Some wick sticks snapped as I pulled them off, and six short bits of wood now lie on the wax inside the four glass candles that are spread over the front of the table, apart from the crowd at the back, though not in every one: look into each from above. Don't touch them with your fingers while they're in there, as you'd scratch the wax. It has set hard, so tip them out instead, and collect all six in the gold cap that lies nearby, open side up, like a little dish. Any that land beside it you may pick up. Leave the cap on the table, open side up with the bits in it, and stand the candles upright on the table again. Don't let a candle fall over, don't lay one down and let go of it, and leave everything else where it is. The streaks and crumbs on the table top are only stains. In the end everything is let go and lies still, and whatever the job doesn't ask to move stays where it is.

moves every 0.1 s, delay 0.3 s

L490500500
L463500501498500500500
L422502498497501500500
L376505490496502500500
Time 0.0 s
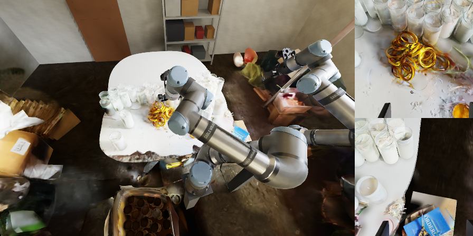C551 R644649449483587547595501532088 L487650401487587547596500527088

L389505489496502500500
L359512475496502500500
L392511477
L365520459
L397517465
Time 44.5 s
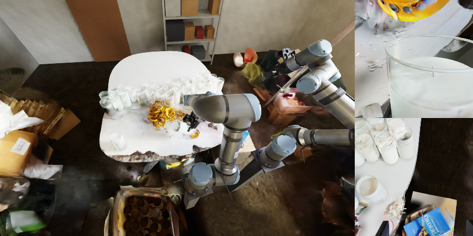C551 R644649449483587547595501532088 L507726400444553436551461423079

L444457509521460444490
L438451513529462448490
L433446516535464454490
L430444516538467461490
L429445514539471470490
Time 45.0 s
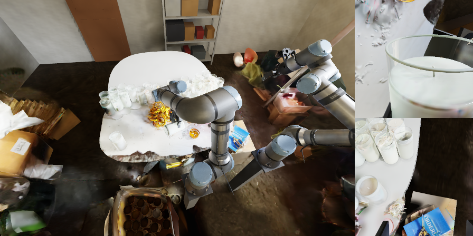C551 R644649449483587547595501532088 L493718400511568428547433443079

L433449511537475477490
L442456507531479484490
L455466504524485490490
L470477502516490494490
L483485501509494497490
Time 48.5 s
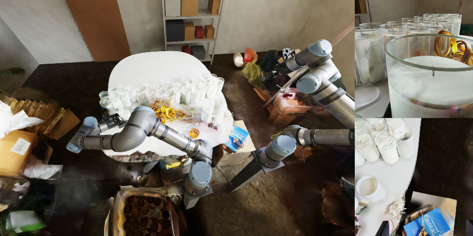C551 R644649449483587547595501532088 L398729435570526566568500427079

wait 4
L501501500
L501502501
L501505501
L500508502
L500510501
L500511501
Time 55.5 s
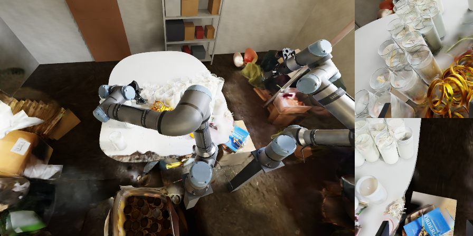C551 R644649449483587547595501532088 L440681447550563559542542420087

L513508506500501498500
L549529520498505492500
L603557534495510484500
L597553532496510485500
L646575534492514479500
L616559523493511483500
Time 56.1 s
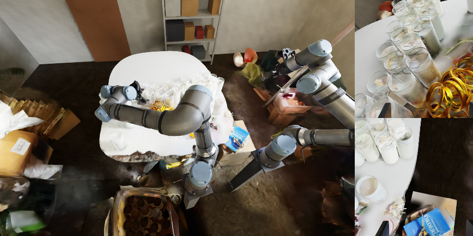C551 R644649449483587547595501532088 L445684448553562558541541419087

L661575515489514478500
L627558507491511483500
L596543503493508487500
L628554490489511484500
L599541490491509488500
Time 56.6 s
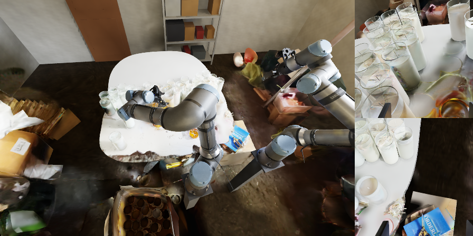C551 R644649449483587547595501532088 L483703457570554546537528411087

L637554475487512484500
L607541477490510488500
L618544467488511487500
L600536467489509489500
L574527474491507492500
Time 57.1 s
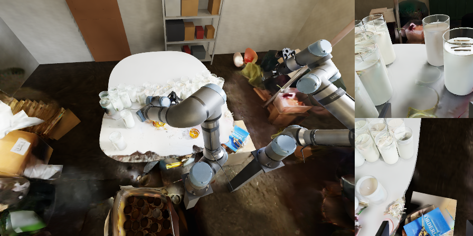C551 R644649449483587547595501532088 L518717455582546533530513406087

L548517482494504494500
L526510489496502497500
L513505495
L506503498
L502502499
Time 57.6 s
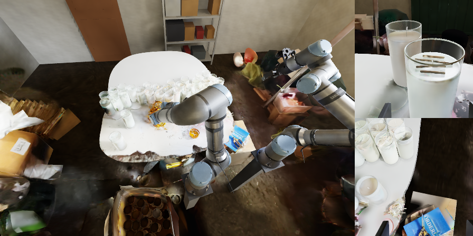C551 R644649449483587547595501532088 L545727447589540522523501403087

hold
hold
hold
hold
hold
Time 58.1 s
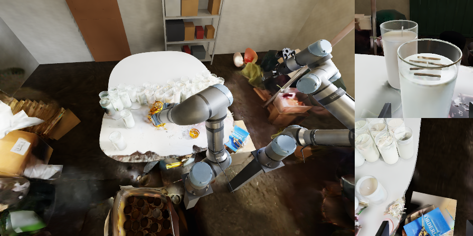C551 R644649449483587547595501532088 L547728446590540520523499403087

hold
L500501501
L502502501
L506506501
L510508502501500499500
L515510502
L518511502
L520511503
L521510503500500498500
L521509503
L520508504
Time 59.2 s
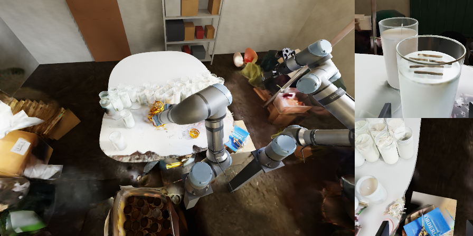C551 R644649449483587547595501532088 L550730446590539521523500403087

L517506503
L516505503
L515504503
L513503502
L513503502
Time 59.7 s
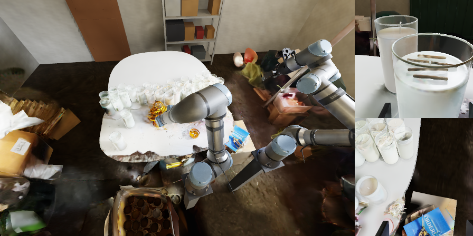C551 R644649449483587547595501532088 L555733447590538521523500403087

L512503502
L511503502
L510502502
L509502501
L507501501500500500460
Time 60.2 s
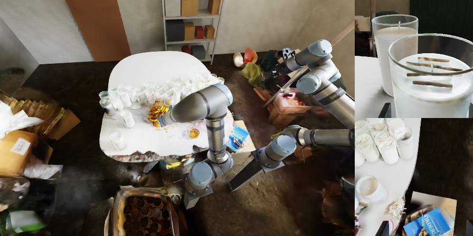C551 R644649449483587547595501532088 L559734448590538521523500403087

L506501500500500500460
L504501500500500500460
L503500500
L502498500500500500460
L502496500500500500460
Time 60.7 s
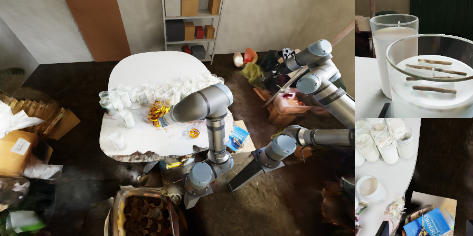C551 R644649449483587547595501532088 L561735449590538521523500403083

L502491499500500500460
L501486498
L501485498
L500485498
L500489499
